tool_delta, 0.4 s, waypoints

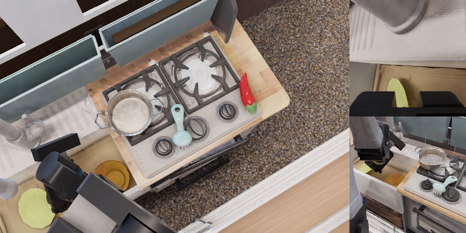R -278 837 11, -71 70 11, 66 60 46, 4. Camera 767, 0 97 24, 100 0 0

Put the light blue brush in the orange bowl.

R496510503496499502520
